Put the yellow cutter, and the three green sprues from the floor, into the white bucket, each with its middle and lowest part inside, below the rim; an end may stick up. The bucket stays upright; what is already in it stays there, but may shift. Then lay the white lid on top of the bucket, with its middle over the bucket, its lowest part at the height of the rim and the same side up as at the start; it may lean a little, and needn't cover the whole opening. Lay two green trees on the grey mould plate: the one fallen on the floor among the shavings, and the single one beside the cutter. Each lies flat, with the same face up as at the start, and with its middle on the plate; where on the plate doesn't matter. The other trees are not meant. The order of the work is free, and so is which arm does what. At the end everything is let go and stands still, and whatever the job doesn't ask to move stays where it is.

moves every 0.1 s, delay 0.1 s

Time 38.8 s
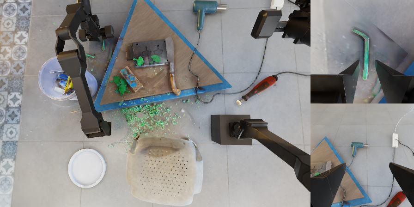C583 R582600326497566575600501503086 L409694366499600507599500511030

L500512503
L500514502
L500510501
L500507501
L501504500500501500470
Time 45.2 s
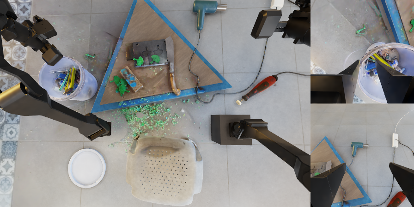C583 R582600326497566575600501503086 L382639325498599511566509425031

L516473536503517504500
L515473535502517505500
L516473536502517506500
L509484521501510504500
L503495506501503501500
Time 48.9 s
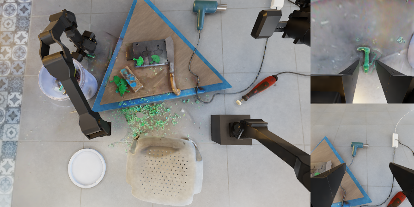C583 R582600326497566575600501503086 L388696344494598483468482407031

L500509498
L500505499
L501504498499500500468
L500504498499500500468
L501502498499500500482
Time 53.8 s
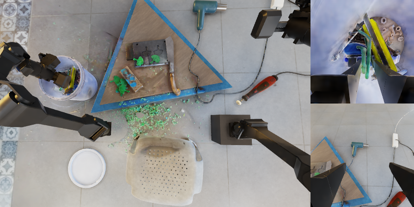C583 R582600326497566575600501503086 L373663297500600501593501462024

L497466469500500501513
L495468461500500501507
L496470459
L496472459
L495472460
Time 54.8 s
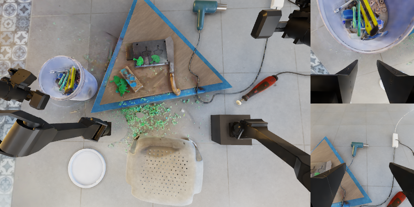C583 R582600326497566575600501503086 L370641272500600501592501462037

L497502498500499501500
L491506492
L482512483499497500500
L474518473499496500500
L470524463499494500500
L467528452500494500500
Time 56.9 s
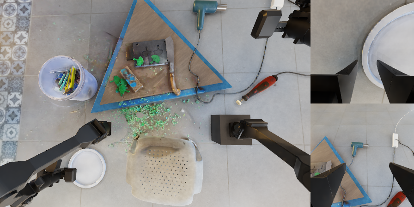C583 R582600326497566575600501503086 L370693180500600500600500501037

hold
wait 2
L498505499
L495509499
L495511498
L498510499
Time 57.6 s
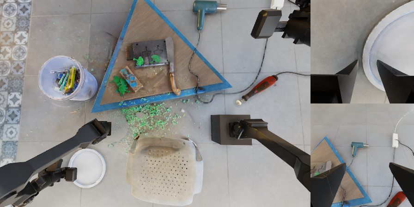C583 R582600326497566575600501503086 L369695180501600500600499500037

L499507499
L500505500
L500502500500500500462
L499500500500500501462
L500500500500500500477
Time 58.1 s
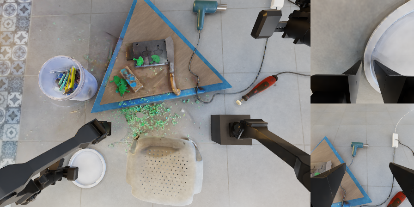C583 R582600326497566575600501503086 L369698179500600500600500500017

L500500500500500500490
L500500499500500500490
L500500500500500500490
L498486504
L499473509
L495464522
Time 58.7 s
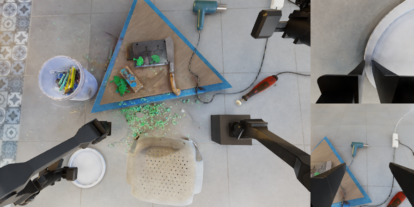C583 R582600326497566575600501503086 L368695180500600500600500500010

L494462534
L492464541
L494465542
L494467543501499500490
L494467544
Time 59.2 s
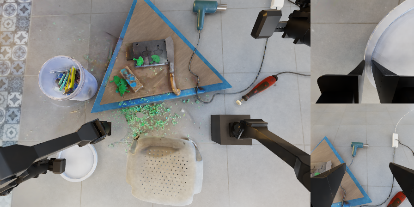C583 R582600326497566575600501503086 L364676197500600500600500500010

L493468545
L493467544
L493467544501500501490
L493468544
L493468544
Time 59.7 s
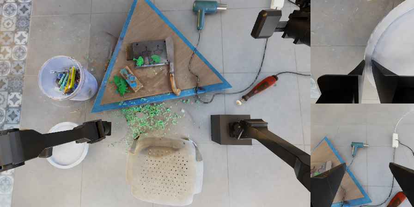C583 R582600326497566575600501503086 L361660219500600500600500500010

L494468545
L494468545
L494468545
L494468545501500500490
L493469544
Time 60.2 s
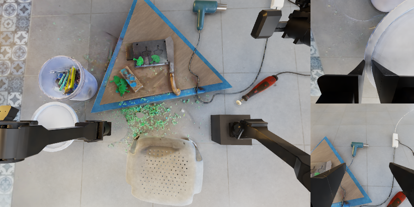C583 R582600326497566575600501503086 L357644242500600500600500500010

L496482526
L499494509
hold
hold
hold
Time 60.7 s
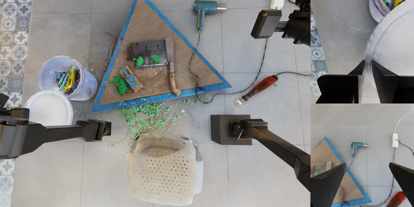C583 R582600326497566575600501503086 L355638250500600500600500501010

L498500505500502500490
L493500522500507500490
L489501544500514500490
L489502565501519500490
L495504579501523500490
L504507587500524500490
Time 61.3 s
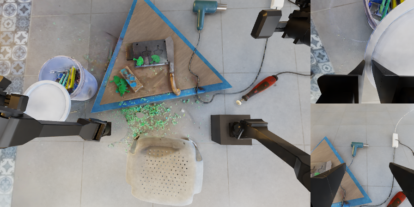C583 R582600326497566575600501503086 L351639270500600500598500479010

L513509588500524500490
L520509580500521500490
L522509562500517500490
L515506537500510500490
L506502515500504500490
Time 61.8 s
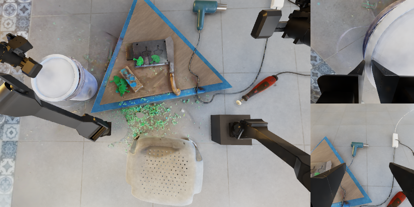C583 R582600326497566575600501503086 L359644308500600500584500446010

L501499503
hold
hold
hold
L499506500
L499512499
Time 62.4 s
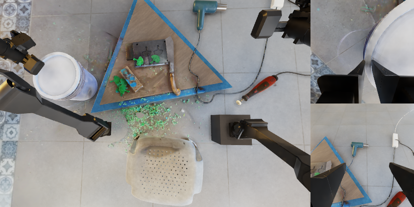C583 R582600326497566575600501503086 L360645310501600500583499444010

L500511500
L500506500
L500504500
L500502500500500500522
L500500500500500500522
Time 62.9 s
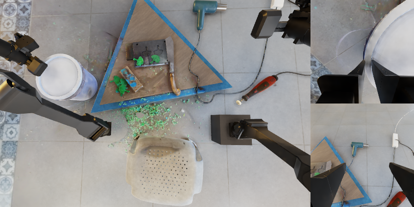C583 R582600326497566575600501503086 L360648309501600500583499444010

L500500500500500500521
hold
L500489499
L501477499
L497463503503500503500
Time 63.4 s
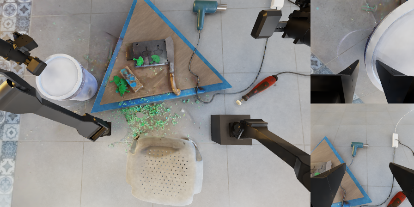C583 R582600326497566575600501503086 L359646310500600500583500444033

L494456504506500506500
L486456509508500508500
L480461513507500507500
L486478509504500504500
L496493503
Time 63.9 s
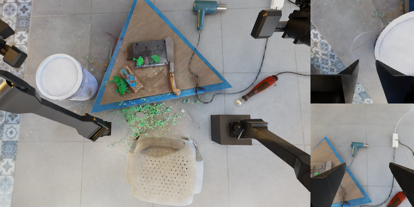C583 R582600326497566575600501503086 L354627314491599509583512446033

hold
hold
hold
hold
hold
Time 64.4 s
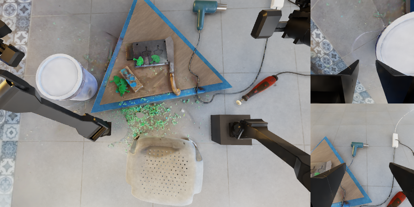C583 R582600326497566575600501503086 L353626314491599510583513446033

hold
hold
hold
hold
hold
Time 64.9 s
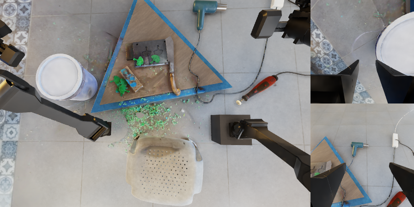C583 R582600326497566575600501503086 L353626314491599510583513446033

hold
hold
hold
hold
hold
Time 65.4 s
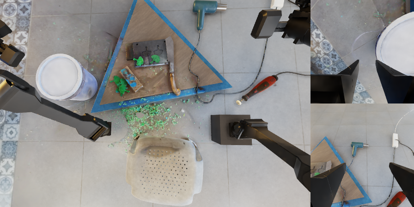C583 R582600326497566575600501503086 L353626314491599510583513445033

done
